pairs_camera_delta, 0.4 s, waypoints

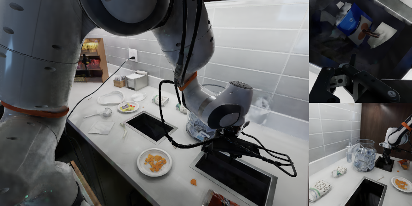R 267 240 639, 1 87 50, -97 -11 21, 88. Camera 550, -1 -88 -48

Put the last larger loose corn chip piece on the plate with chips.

position x=+2 y=+4 z=-7 rotation rx=-1.2 ry=-1.3 rz=-0.4
